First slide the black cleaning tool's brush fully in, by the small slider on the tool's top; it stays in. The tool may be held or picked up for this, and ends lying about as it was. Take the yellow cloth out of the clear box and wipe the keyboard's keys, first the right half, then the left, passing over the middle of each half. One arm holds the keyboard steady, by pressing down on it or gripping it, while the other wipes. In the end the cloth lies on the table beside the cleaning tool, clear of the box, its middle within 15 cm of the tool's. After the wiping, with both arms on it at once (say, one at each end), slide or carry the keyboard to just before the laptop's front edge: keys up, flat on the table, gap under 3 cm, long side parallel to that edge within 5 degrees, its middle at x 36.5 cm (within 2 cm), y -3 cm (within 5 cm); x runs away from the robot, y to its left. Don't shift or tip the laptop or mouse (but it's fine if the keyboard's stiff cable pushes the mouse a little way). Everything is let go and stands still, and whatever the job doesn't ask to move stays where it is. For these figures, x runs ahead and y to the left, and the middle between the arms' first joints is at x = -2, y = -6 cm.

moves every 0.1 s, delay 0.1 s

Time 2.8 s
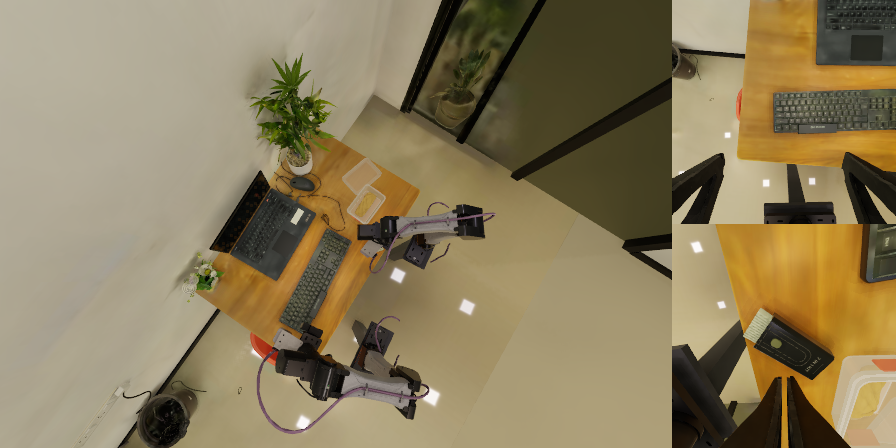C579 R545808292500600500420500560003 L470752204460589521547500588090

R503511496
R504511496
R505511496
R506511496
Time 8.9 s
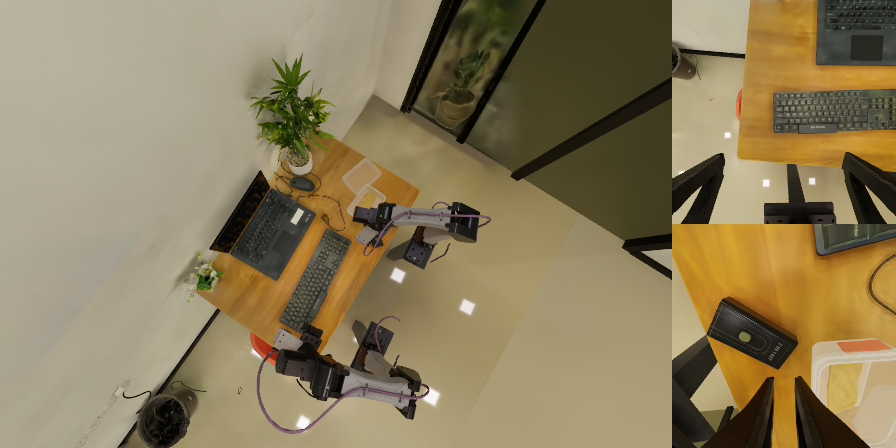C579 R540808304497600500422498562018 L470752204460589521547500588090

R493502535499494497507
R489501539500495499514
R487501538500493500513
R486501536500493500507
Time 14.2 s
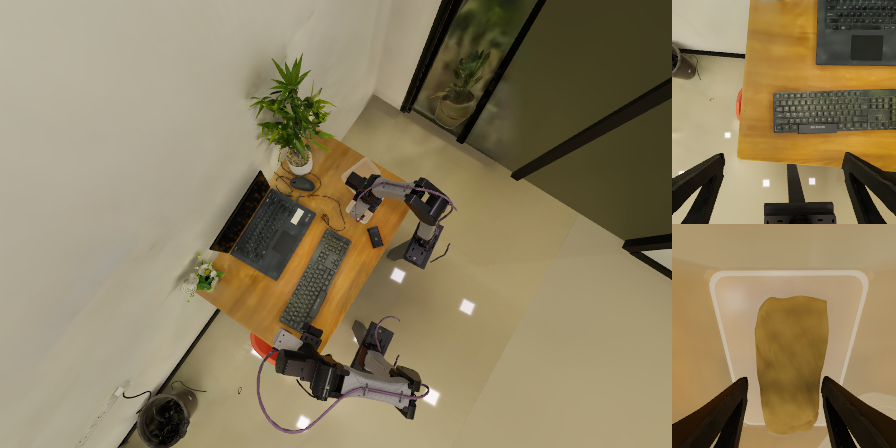C579 R534826333501600499417502556054 L470752204460589521547500588090

R500485500500500499488 L499510500503500497494
R501470500500501499488 L499521499507499493494
R500456501500501500488 L499529500510499490491
R497446500501501501488 L498530502512500490488
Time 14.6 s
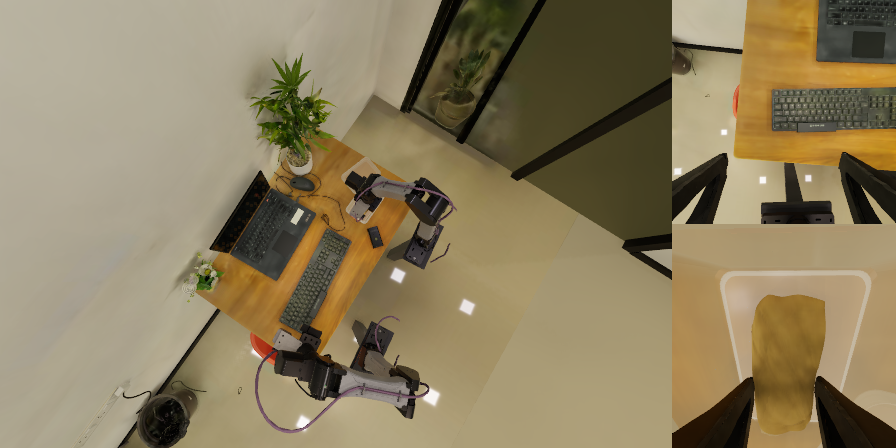C579 R535824333503600497417504556044 L470756203464591522545496589084

R496443497501500501488 L497529506514501490488
R498447493500500500488 L496528507515501491490
R493462479500501499494 L496528508515501491488
R486474467500502498494 L496527508515501491488
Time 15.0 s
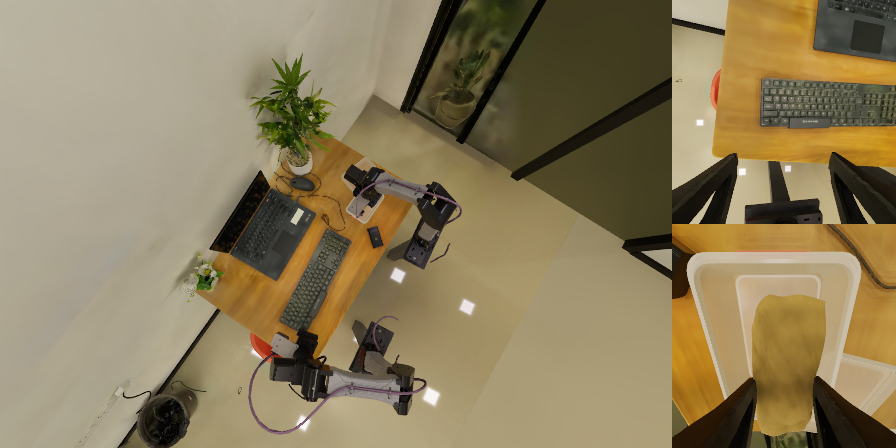C579 R532809334500600499417501556041 L469767202474592531540481590067

R481483461500504499494 L497526508515502491490
R477487463501506500504 L497527507515501491488
R475491466502507501500 L498527507516501491488
R473494467502507501500 L498527507516501491491
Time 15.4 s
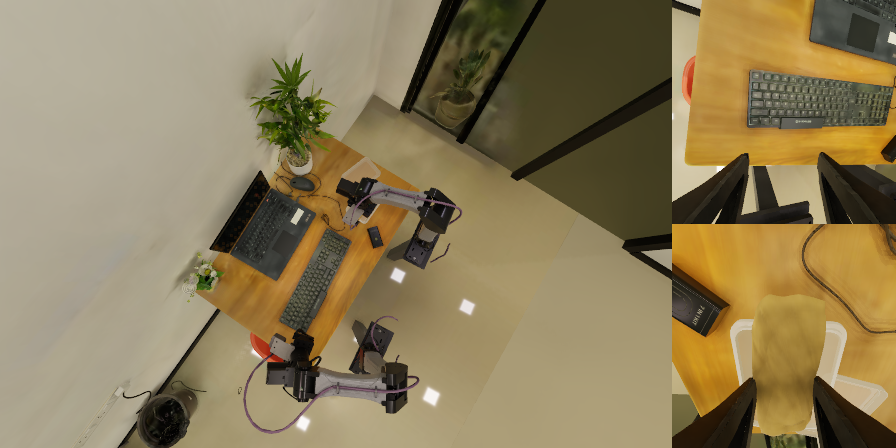C579 R526806322502600498416502554041 L468777202483590541536467587050

R473497466502507501500 L498526507516501491488
R472498467502508500500 L498526507516501490488
R472498468502508501500 L499526507516501490492
R470497468503508501500 L499526507516500490488
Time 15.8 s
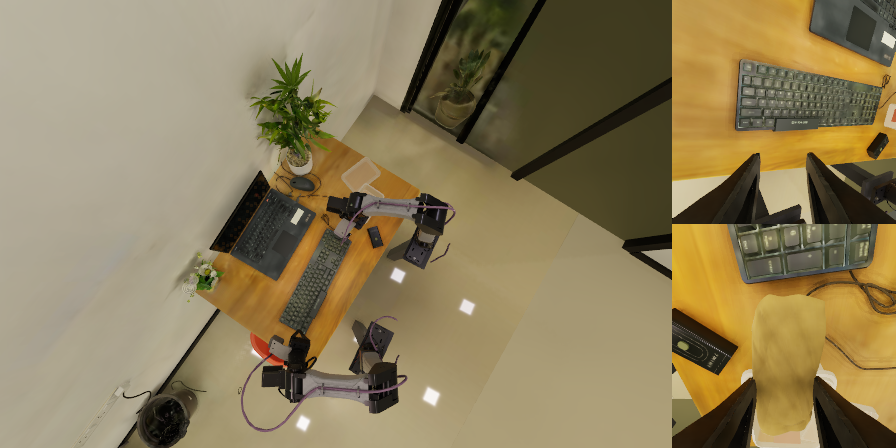C579 R518806309502600499417503556041 L467788201492586551530454583034

R471497467503508501500 L500526506516500490488
R471497467503507502500 L500525506516500490492
R472497467503507502500 L500522506517500490488
R472498468503507501500 L501519507517499490489
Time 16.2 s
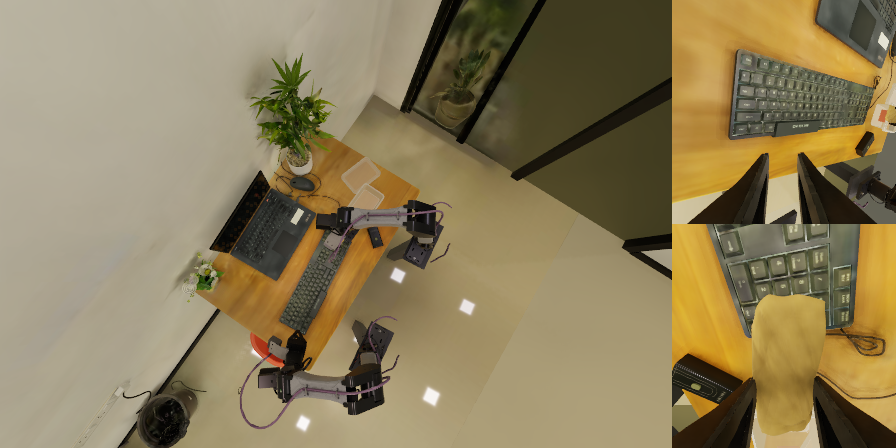C579 R509807297502600499419502558041 L466798201500580560523442578019

R471498468503507501500 L502517507517499490493
R471498467503507501500 L503516507515499491494
R473498467503507501500 L503516507514499492495
R474498467503507501500 L502515506513499492500
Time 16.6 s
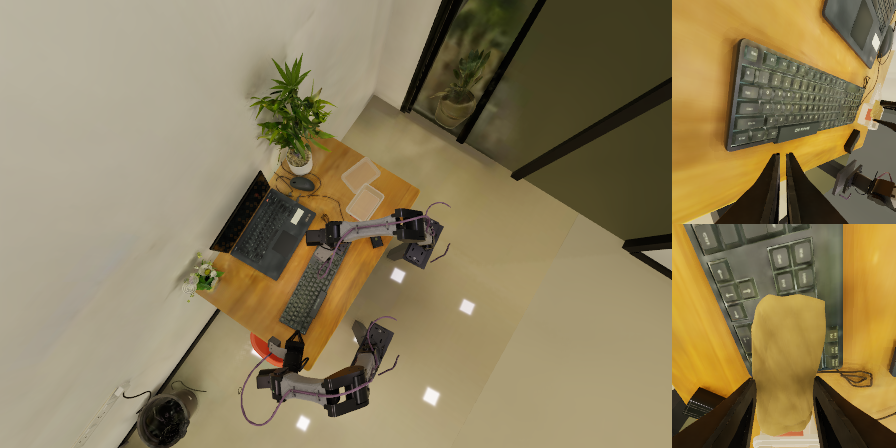C579 R500808286501600500421501561041 L466806201507573568516432571002

R474502467503506501500 L502523506511499494500
R475505468504506500500 L502530505509499496500
R477507471504506500500 L502532505507499498500
R484504480503506500500 L501522504506499499500
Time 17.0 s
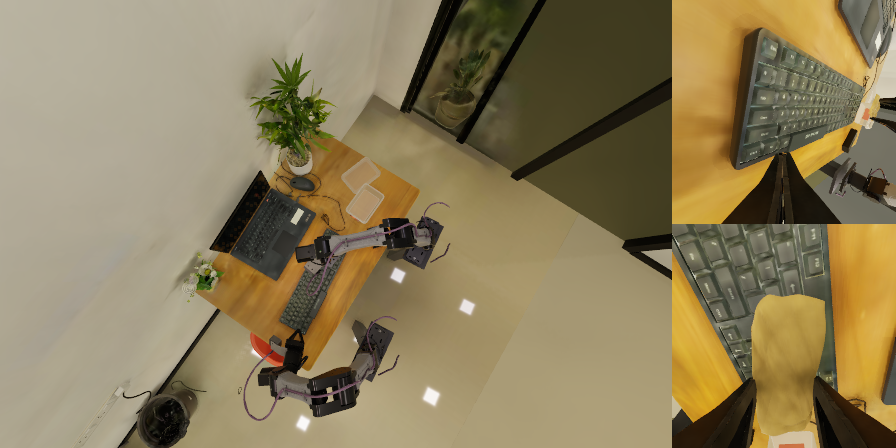C579 R491810274501600501422500563041 L466815202511568572512427567000

R491508489503505501500 L500512503505499500500
R495511495503504501500 L499505502505499500500
R494514496503503501500 L502503502506499499500
R493517495502502502500 L504503503506499497500
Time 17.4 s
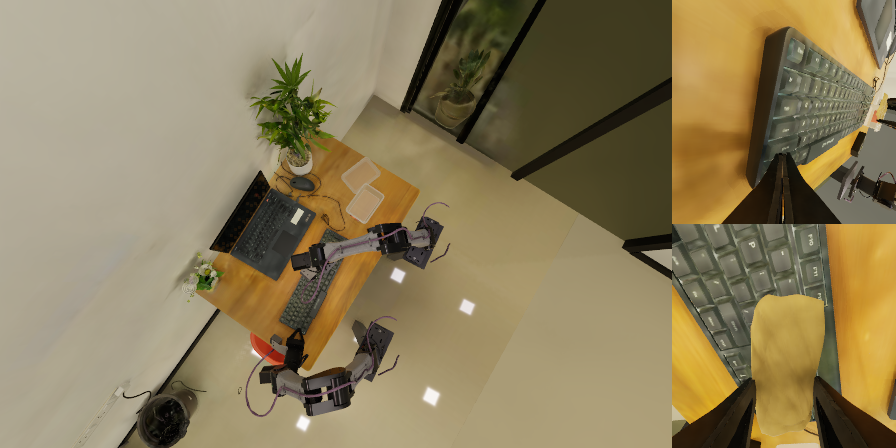C579 R489813270502600502425501566042 L465821201509569572514427567000

R494516495502501502500 L505502503506499497500
R494513496502501502500 L505500504506499497500
R493511496502501502500 L505500504505499497500
R494511496502501502500 L506501504505499496500
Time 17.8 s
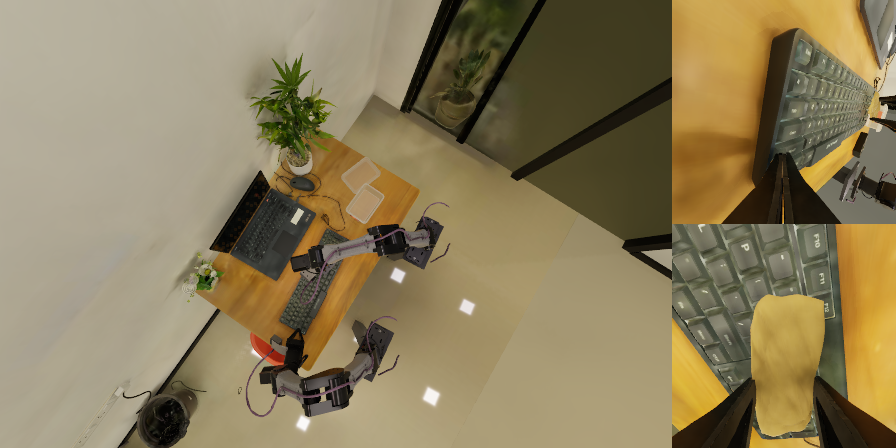C579 R489818269503600502425501566042 L465822201509568573514427567000

R494510496502501502500 L505502503505499496500
R494509496502500503500 L506502503505499496500
R495507497502500502500 L505502503505499496500
R496505498502500502500 L506502503504499497500
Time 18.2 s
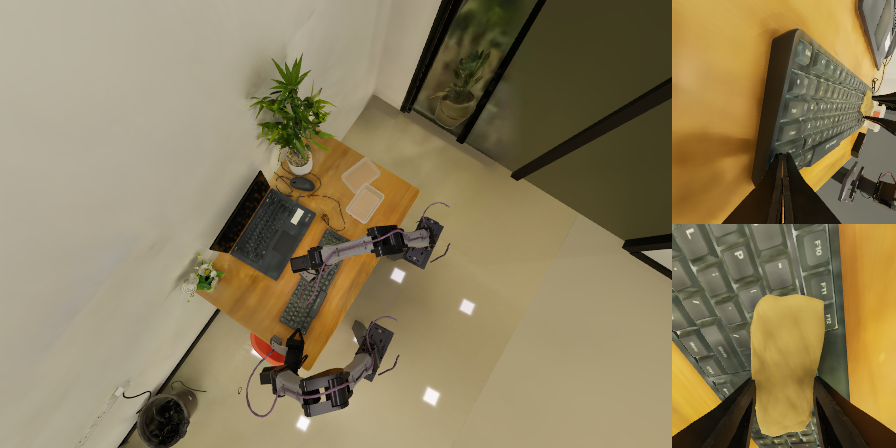C579 R488820269502600502425500566042 L465822201508567574514426566000

R496504499503501502500 L506502503504499497500
R496502499502501502500 L506502503503500497500
R497502499 L506502503503500497500
R498502499 L506502503503500496500
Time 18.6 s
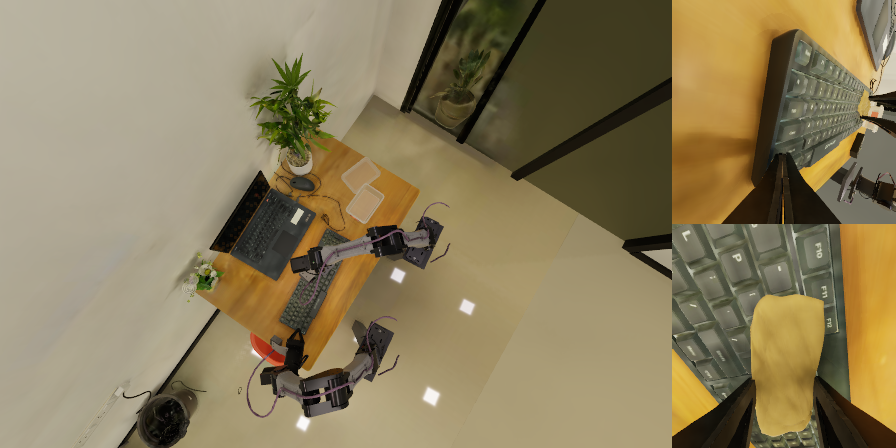C579 R487820268502600502425500566042 L465822201508566574513425565000

R498502499 L505502503502500497500
R499502499 L505502502501500497500
R499502500 L505502501
R499502500 L505502501
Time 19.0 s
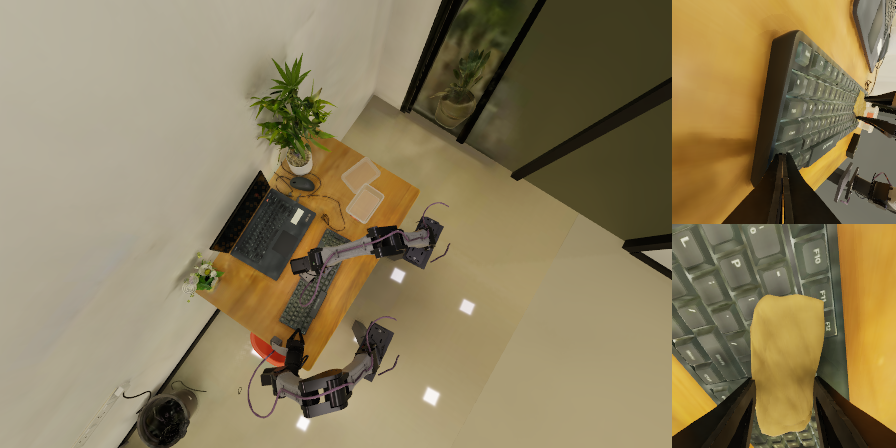C579 R487821268501600503425499567042 L465822201507564576512424564000

L505502501
L505502501
L505502501
R499505500501499500500 L504502501
R499510500 L504502501
R507510511505499497500 L504502501
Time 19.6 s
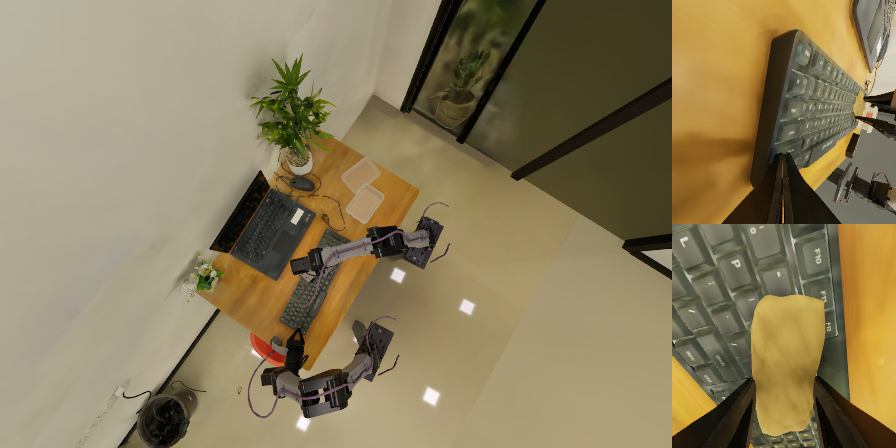C579 R487821268501600504426498567042 L465822201507564576512423563000

R516511522508500493500 L504502501
R522509532509500493500 L504502501
R529508540509500493500 L504502501
R536507549509500491500 L504502501
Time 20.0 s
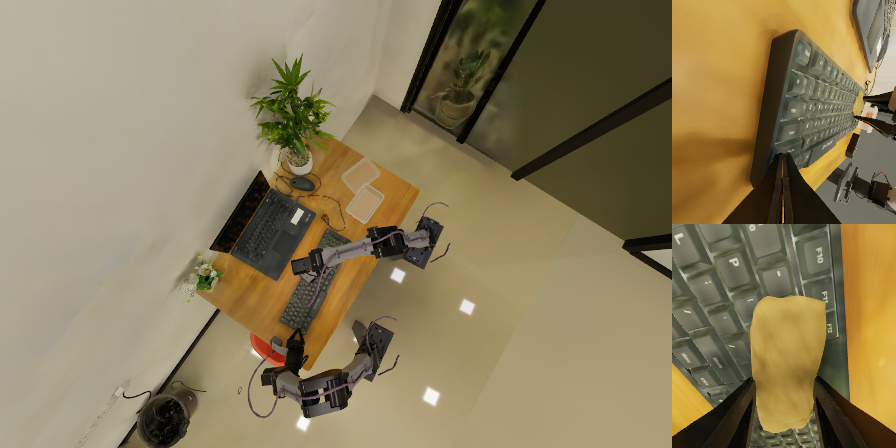C579 R487821268499600504425496566042 L465822201507564576512423563000

R542506557510501488500 L504502501
R545505561511500487500 L504502501
R546504561512499487500 L504502501
R548506559512499486500 L504502501
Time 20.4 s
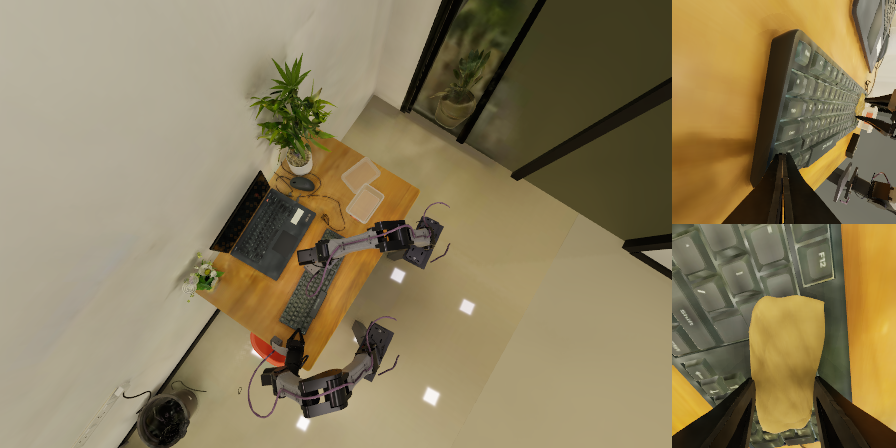C579 R492821277498600505426496567042 L465822201507564576512423563000

R550505565512499486500 L504502501
R548504559511499486500 L504502501
R540505546509499488500 L504502501
R537506538506497490500 L504502501
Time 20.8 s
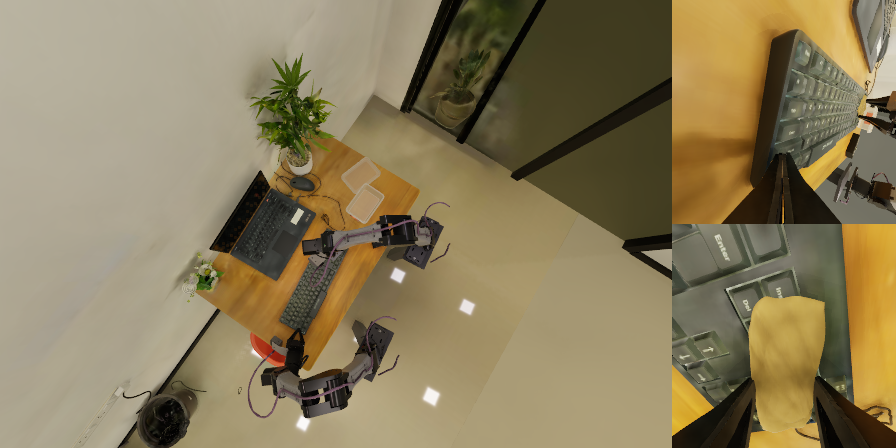C579 R496822285498600506427495568042 L465822201507564576512423563000

R528505521502498494500 L504502501
R518504502498497497500 L504502501
R510502488498497497500 L504502501
R504502478497498496500 L504502501
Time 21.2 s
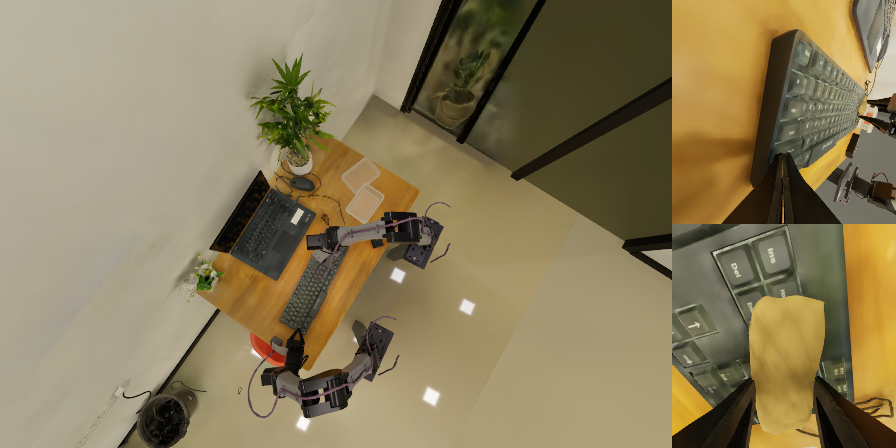C579 R498821288496600505426493567042 L465822201507564576512423563000

R498501470497498497500 L504502501
R492501460495498498500 L504502501
R488501454493499499500 L504502501
R484500452492500500500 L504502501
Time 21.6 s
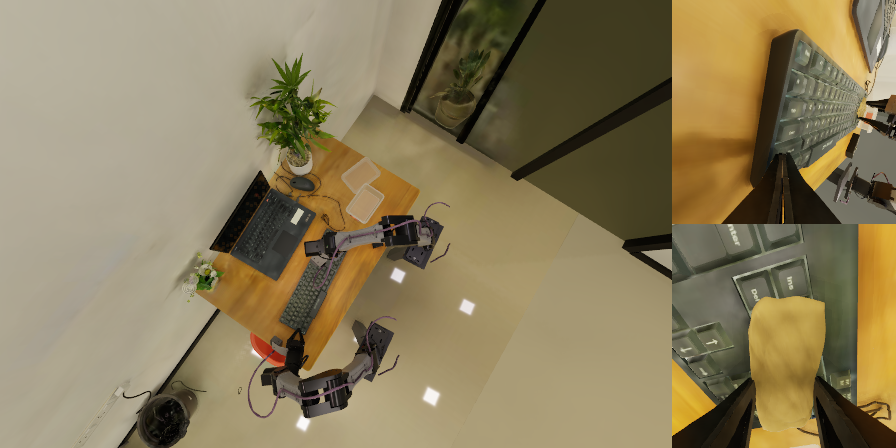C579 R497821283498600509425493566042 L465822201507564576512423563000

R481501451490500502500 L504502501
R479503449490500503500 L504502501
R477502448489501504500 L504502501
R474501446488501505500 L504502501
